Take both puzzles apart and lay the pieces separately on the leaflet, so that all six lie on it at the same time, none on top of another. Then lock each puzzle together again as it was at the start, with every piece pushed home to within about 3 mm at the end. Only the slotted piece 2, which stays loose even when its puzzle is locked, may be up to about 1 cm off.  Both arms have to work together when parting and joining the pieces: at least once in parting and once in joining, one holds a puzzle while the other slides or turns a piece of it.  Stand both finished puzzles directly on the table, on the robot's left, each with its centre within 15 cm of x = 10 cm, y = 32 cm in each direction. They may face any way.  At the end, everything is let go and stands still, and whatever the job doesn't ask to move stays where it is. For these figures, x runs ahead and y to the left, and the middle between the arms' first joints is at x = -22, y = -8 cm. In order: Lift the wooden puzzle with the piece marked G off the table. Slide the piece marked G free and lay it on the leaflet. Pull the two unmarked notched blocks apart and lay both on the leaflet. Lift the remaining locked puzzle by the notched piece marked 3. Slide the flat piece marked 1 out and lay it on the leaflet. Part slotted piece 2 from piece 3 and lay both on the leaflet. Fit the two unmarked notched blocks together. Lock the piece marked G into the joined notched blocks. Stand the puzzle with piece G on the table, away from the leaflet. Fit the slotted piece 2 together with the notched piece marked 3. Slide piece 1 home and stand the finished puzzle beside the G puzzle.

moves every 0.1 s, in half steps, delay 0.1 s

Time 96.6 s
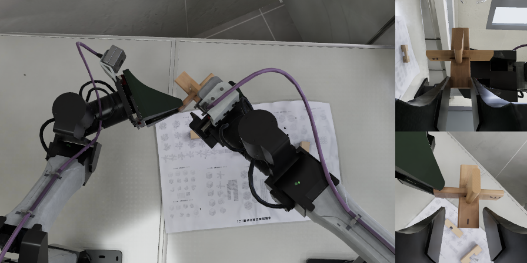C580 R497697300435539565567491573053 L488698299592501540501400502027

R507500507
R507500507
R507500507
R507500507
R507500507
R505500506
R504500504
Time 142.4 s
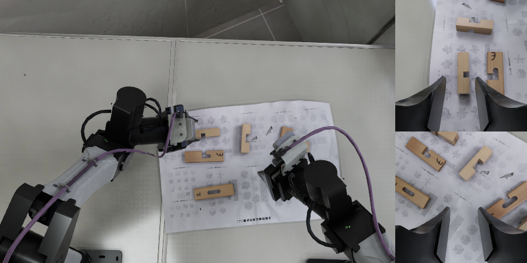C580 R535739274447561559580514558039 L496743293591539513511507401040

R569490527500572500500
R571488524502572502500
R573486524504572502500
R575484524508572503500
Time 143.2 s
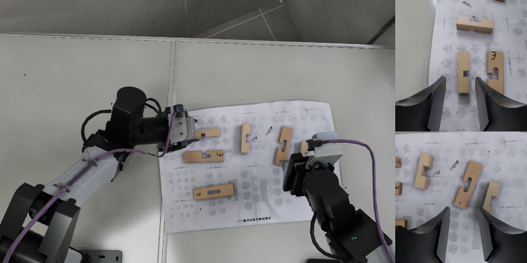C580 R550738277485562577599515508039 L496743293591539513512506401040

R551506510503542494500
R541510508501532492500
R533512506501524492500
R527510505501520492500
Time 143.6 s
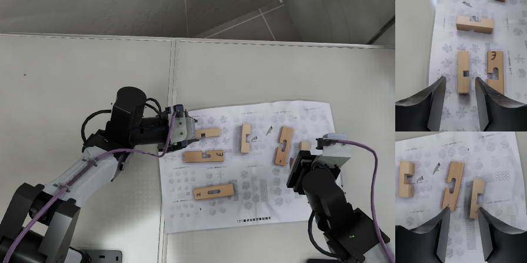C580 R554740278495564577599512496039 L496743293591539513512506401040

R525510505501516492500
R523506506501516494500
R523504506503514494500
R523504506503514494500
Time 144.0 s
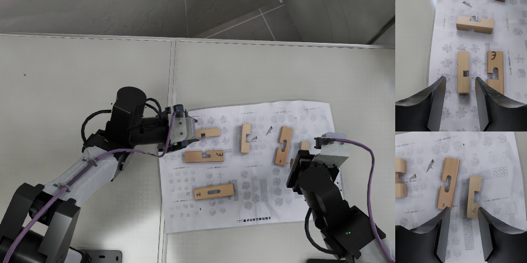C580 R555743277497566575599510495039 L496743293591539513512506401040

R521500508503514494500
R521498508506514495500
R519494508506514495500
R519492510508514497500
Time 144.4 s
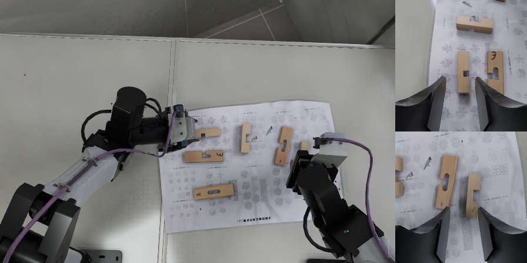C580 R555744277498567574599509495039 L496743293591539513512506401040

R519492510508514497500
R519490510508514497500
R519490510508514497500
R519490510508514497500
R519490510508514497500
R519492510508514497500
R517492508506512497500
R515492506506510497500
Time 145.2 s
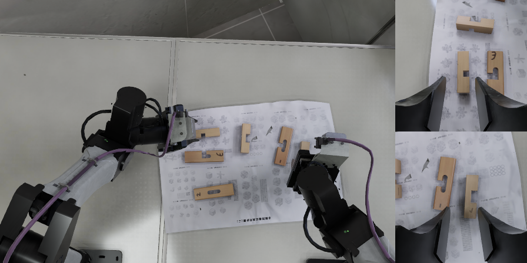C580 R556744277500566575599509492039 L496743293591539513512506401040

R511494505506508497500
R511494505504508498500
R509494505504506498500
R508494503504506500500
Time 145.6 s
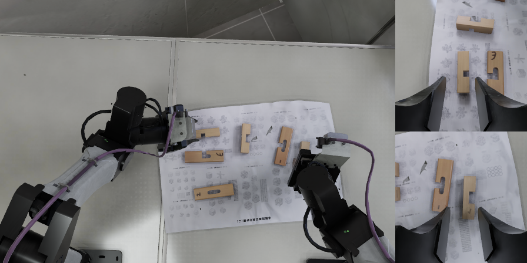C580 R556743278501566575599508491039 L496743293591539513512506401040

R508494503504506498500
R508496503504504498500
R508496503
R506496503
R506496503
R506494503
R506494503
R506494503
R506494503
R506498503502504498500 L498502500
R504502502 L498506498
R502510498498504496500 L496514498496500502500
R501518494493504493500 L494520499494500503500
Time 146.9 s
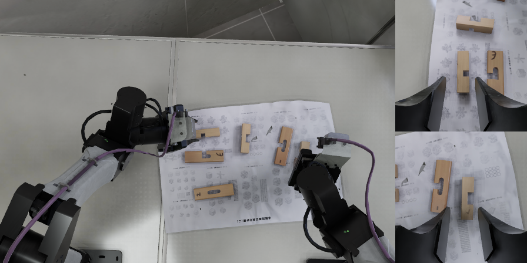C580 R557743278503565576599508490039 L496744293591539513512505401040

R501526492489504493500 L494524499492500505500
R503524492491504493500 L494522499494500503500
R502514496493504495500 L494514503
R502512496495504494500 L494512503498500502500
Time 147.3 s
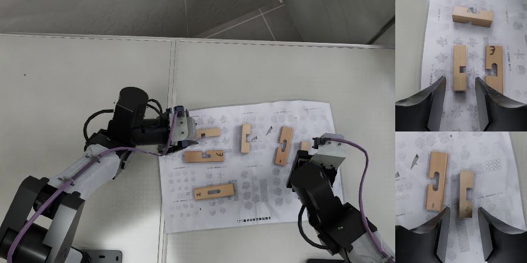C580 R557748276505569572599504489039 L496748292590542511511501401040

R504512498493504495500 L494512503498500502500
R504508500495504494500 L494510503
R504506502496502496500 L494508503
R502504502498502496500 L494508503500500500500
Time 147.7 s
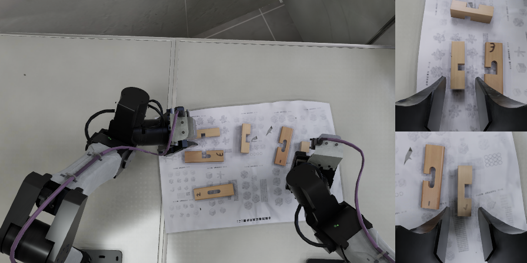C580 R558750275508571570599501488039 L495750291590543510511499401040

L496506504
R500502502 L496504504
L496500504
R500498504 L497496506
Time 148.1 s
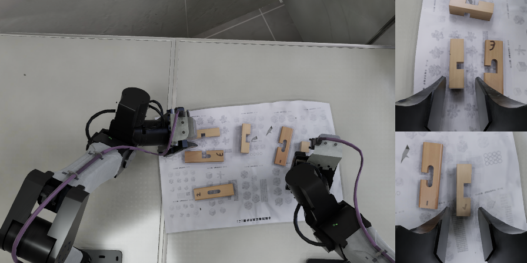C580 R558751275508572569599500488039 L495751291589544509511497401040

R500498504 L497496506
R500498504 L497496506
R500498504 L497496506
R500498504 L497496506
R500498504 L496496504
R498496504 L498496504
R498494504 L500496502
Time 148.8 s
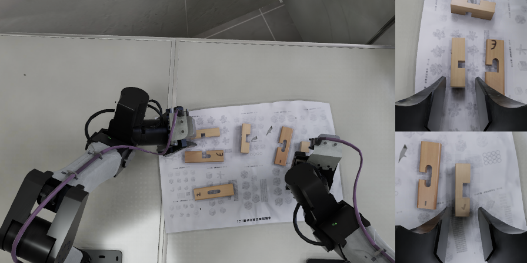C580 R558751275509572569599499488039 L495751291589544510512497401040

R496494504 L500496502
R496494504 L500496502
R496494504 L500496502
R496494504 L500496502
R496494504
R496494504 L502496502
R496496504 L502496500
R498496502 L502496500
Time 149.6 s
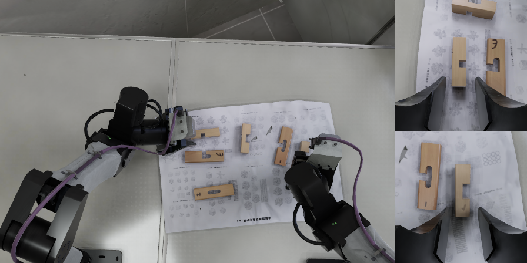C580 R558751275509572569599499488039 L494751291589544510512498401040

L502496500
L502496500
R500498500500500500460 L502496500502500500460
R500498500500500500460 L502496500502500500460
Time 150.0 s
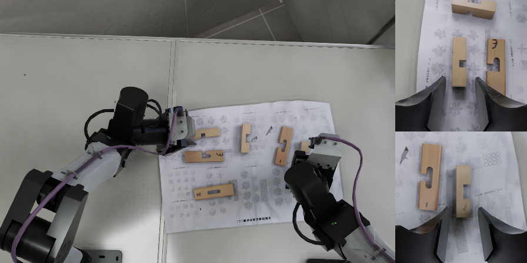C580 R558751275509572569599499488020 L494751292589544510512498401021

R498498500500500500480 L502496500502500500480
R498498502500500500482 L502496500502500500483
R498498502500500500482 L502496500502500500483
R500498502500500500482 L502496500502500500483
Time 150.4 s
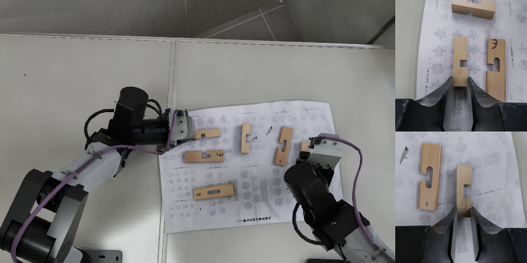C580 R558751275509572569599499488018 L494751292589544510512498401019

R498490502502500502490 L502488502504500498490
R496482504507500505490 L502480504506500497490
R491458511515500512490 L505458508511500495490
R488434517524500519490 L507434511519500492490
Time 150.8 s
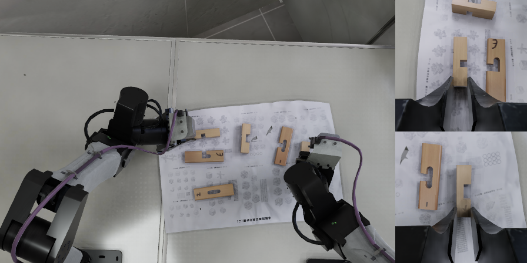C580 R558749275509571570599500488018 L495750292589543510512499401019

R484414520531500525490 L508410513523500489490
R486406518533500527490 L507400511525500487490
R485418512527500525490 L504416504509498489490
R483428508523500522490 L502432498495496491490
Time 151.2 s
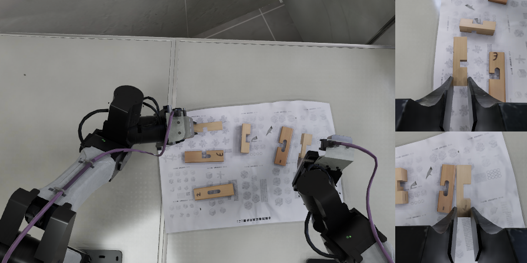C580 R556736278500559581598515489018 L496737294592537516512511401019

R476446505514500519490 L499454490473492493490
R474458503508500515490 L498468482457490495490
R472464503504500516490 L495476476447488496490
R474466503504500516490 L495478472441488496490
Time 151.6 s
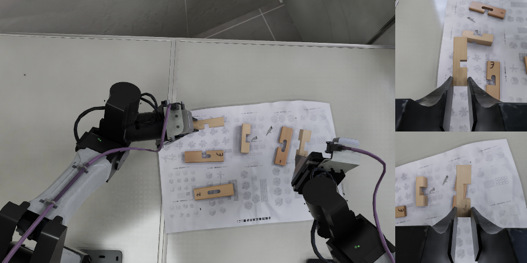C580 R552730278496555583597522490018 L496733294592537515517499401019

R474470501502500516490 L493478471437488497490
R472472499500500514490 L493476471437488497490
R470472499500500514490 L492476469435486497490
R470474499500498514490 L494480466435486497490
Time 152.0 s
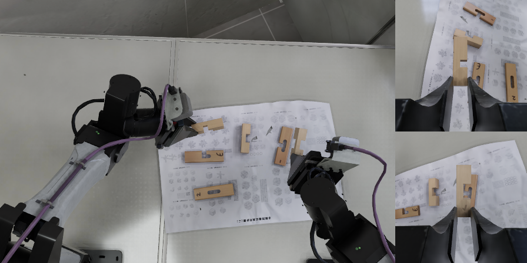C580 R548726278493555583595528490018 L495731292591540511523474406019

R472478499500500514490 L494482464433486497490
R472478499500500514490 L494480466433486497490
R468476500498498514490 L494480468434486499490
R470474499500500514490 L494482468432486500490
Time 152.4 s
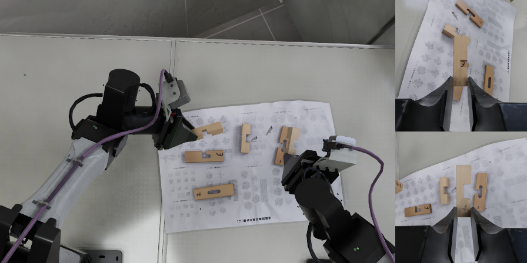C580 R544723278490555583594533490018 L495728289591542507529451418019

R470474499498500514490 L494484468432486500490
R467478496498498514490 L494490466428484500490
R470478497498498514490 L494494466428484502490
R468480498498498516490 L494494468426484502490
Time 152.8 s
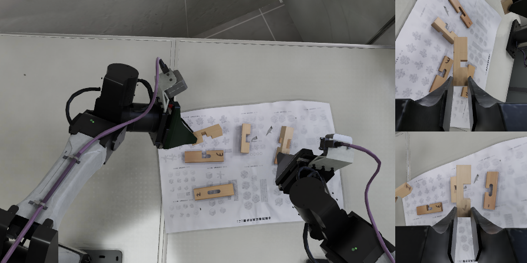C580 R540720278487555582592538489018 L494725286590543503535432436019

R468478498498498516490 L495490470428484502490
R463478496498498516490 L495488470428484502490
R463478494498498516490 L497488470428484502490
R463480494496498517490 L497488470428484502490
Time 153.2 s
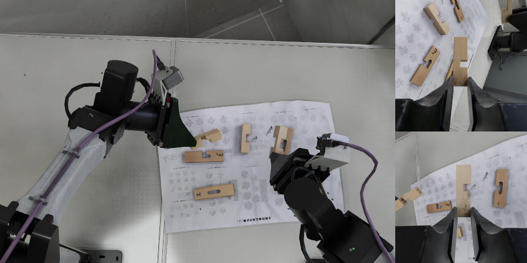C580 R536717277484555582590543489018 L494723284589545499541418459019

R465480496496498517490 L497488472428482502490
R465480496496498517490 L495486474426482502490
R465482494496496517490 L495484476426482502490
R463482494496496517490 L495484476428482502490
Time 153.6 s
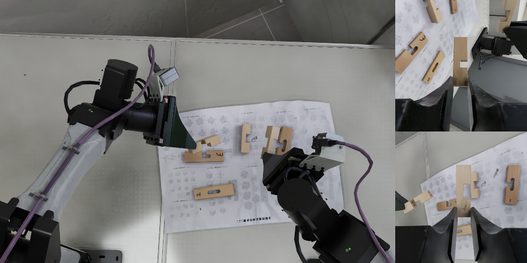C580 R532715277481556581587548487018 L494721282589545494544411487019

R461484494496496517490 L497484476428482502490
R459482492494496517490 L497484476426482502490
R461484490494496517490 L498484480426482504490
R461484490494496517490 L498484480426482504490
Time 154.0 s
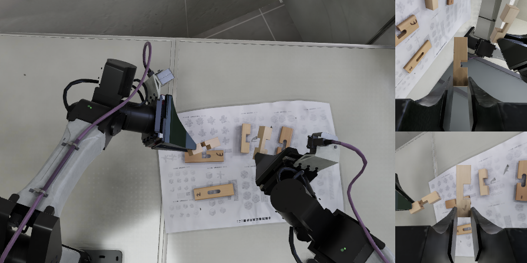C580 R527713277479556580584552486018 L494720281589545490546412514019

R461486490494494517490 L496484480426482504490
R461486490494494517490 L496484480426482504490
R461486490494494519490 L496484482426482504490
R458486489494494519490 L498484484426482504490
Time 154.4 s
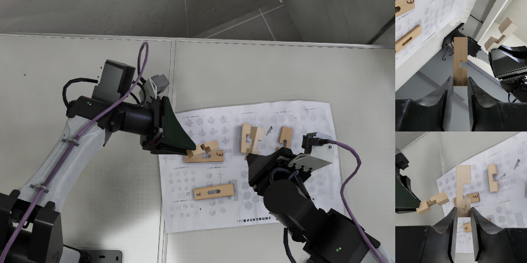C580 R523712276476556579581556485018 L493718279588544486546421540019

R456488489492494519490 L498484484426482504490
R455486491492494519490 L498484486424480504490
R457486491492494519490 L497484488424480506490
R456486489494494517490 L497486488424480506490
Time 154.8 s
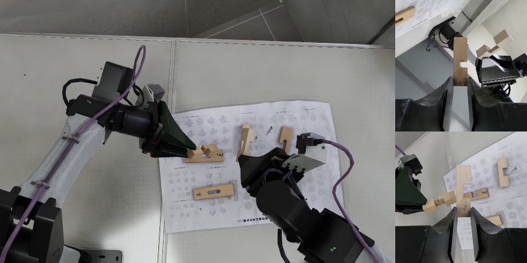C580 R519711275472557578578560484018 L493717279589543482544435563019

R456486487494494517490 L497488488422482507490
R456486487492494519490 L497488488422482507490
R458486489492494519490 L497488488422480507490
R458488489492494519490 L497486490422480507490
